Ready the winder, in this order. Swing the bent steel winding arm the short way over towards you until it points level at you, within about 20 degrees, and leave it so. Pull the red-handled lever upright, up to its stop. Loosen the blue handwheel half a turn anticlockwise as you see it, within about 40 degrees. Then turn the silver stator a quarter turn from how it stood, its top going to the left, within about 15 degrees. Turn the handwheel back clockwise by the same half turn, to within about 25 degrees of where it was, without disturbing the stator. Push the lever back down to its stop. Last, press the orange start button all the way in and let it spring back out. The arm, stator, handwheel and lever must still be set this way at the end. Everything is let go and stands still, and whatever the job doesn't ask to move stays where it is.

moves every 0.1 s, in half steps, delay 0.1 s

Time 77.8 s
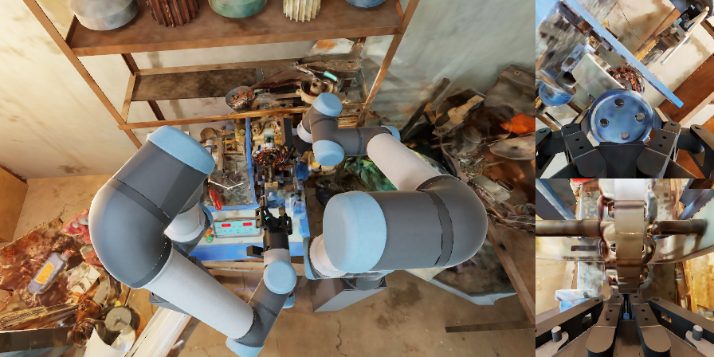C562 R512727388465594498494500600001 L499715346494500600425434495073

L500500500501500467500
hold
hold
hold
hold
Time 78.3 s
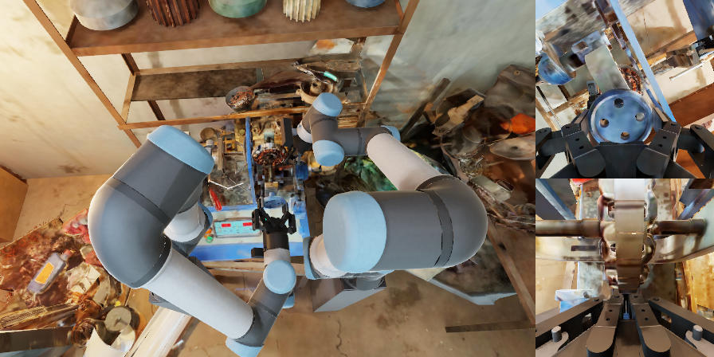C562 R512727388465594498494500600001 L499715346494500600412453495073

R496500501 L500502500500500500512
R492498499 L500502500500500500512
R492498499 L500500500500500500510
R496498501
R502488502
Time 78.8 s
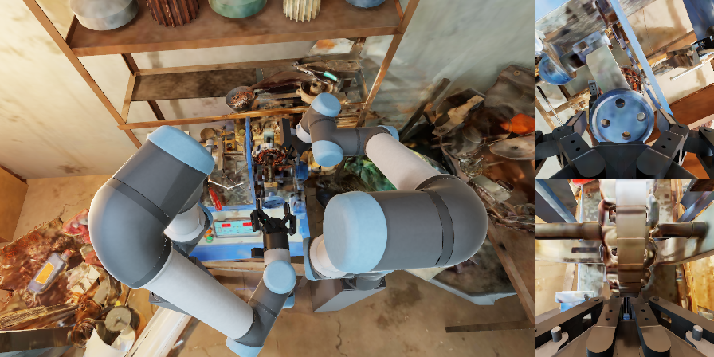C562 R511727388465594497494501600001 L499715346494500600412454495085

R504478501
R507468503
R507468503
R509466505
R509466505
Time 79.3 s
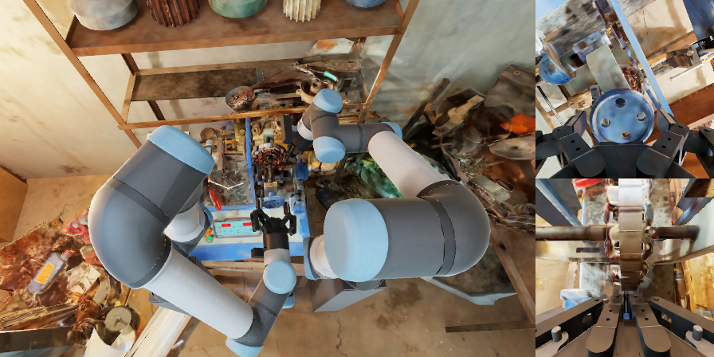C562 R512722388466594497494501600001 L499715346494500600412454495085

R509466505
R509466505
R507464505
R505462503
R501462504
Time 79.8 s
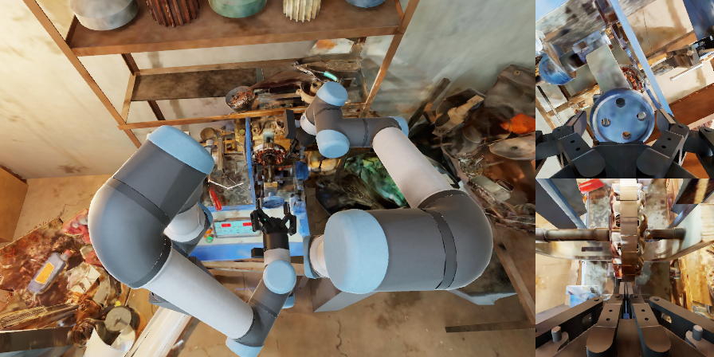C562 R514716388466594497494501600001 L499715346494500600412453495085

R499462504
R494464503
R492464503
R488466502
R486466502
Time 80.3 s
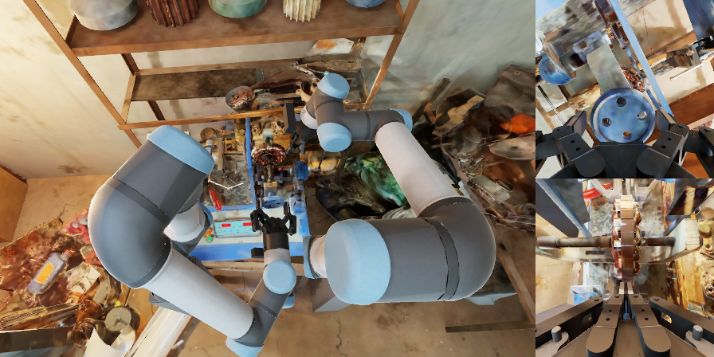C562 R513710388466594497494501600001 L499715346494500600412453495085

R484468501
R484470501
R488478500
R486480500
R486482500
